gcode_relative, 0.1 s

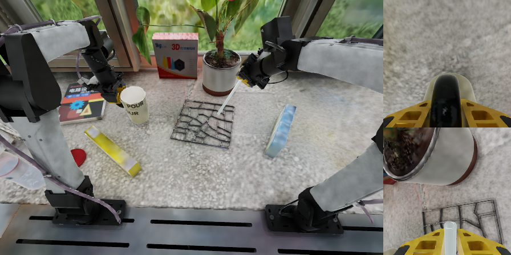R 425 -165 183, 61 29 -74, -30 -78 -56, 9. L 376 299 118, -3 -10 -99, 98 -19 -1, 21. Camera -91 -2 560, 60 3 -80, 3 -100 -1

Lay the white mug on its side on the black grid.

T1 G91 G1 X0.0 Y0.0 Z0.0 A0.0 B0.0 C0.0 S1.7
T2 G91 G1 X-0.6 Y-4.2 Z9.1 A2.5 B-3.4 C-0.5 S0.0
